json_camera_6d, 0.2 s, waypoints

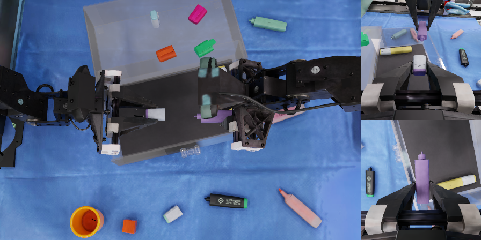R 84 -8 675, -39 21 90, 1 -97 24, 22. L -55 -11 680, 97 4 24, 2 96 -27, 22. Camera 782, -3 -24 -97
{"right": {"position": [0.084, -0.008, 0.675], "rotation": [-0.922, -0.102, -0.373, 0.011, -0.971, 0.237], "gripper": 0.022}, "left": {"position": [-0.055, -0.011, 0.680], "rotation": [0.238, -0.267, -0.934, 0.025, 0.963, -0.269], "gripper": 0.022}}

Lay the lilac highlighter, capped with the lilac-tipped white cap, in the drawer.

{"right": {"position": [0.065, -0.005, 0.664], "rotation": [-0.912, -0.104, -0.397, 0.013, -0.974, 0.226], "gripper": 0.000}, "left": {"position": [-0.041, -0.001, 0.675], "rotation": [0.174, -0.230, -0.958, -0.007, 0.972, -0.234], "gripper": 0.000}}
